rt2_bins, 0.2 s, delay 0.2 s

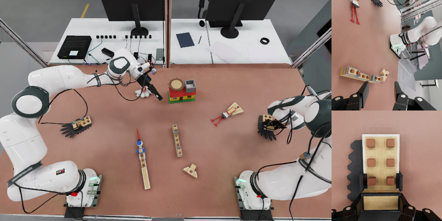R 366 -758 35, 0 -1 -100, -24 -97 1, 63. L 452 45 302, -60 -66 -46, -52 -11 85, 46. Camera 1 -1 1046, 44 1 -90, 1 -100 -1

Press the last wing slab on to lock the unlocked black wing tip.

0 122 130 120 128 133 129 186 128 128 128 128 128 128 121
